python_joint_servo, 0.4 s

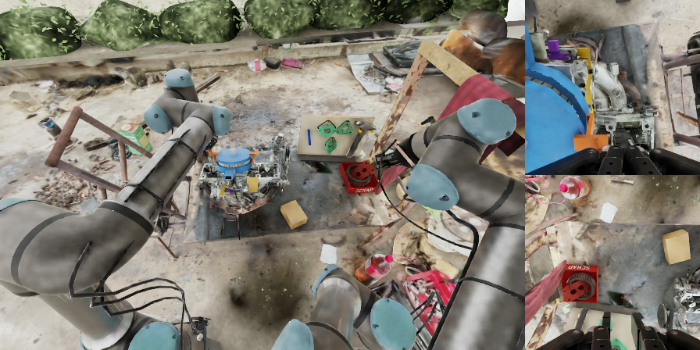R joints 45 -127 111 -96 -70 -42, 375 -362 419, 48 0 -88, -2 100 -1, 25. L joints 69 -77 80 -96 -92 -13, 603 206 298, 2 -4 -100, 13 99 -4, 0. Camera -43 26 924, 63 -4 -77, -8 -100 -2
right.servo_j([0.789, -2.213, 1.941, -1.668, -1.225, -0.733])
right.gripper.move(0.025)
left.servo_j([1.206, -1.340, 1.401, -1.670, -1.605, -0.232])
left.gripper.move(0.000)

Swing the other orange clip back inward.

left.servo_j([1.210, -1.333, 1.371, -1.646, -1.605, -0.228])
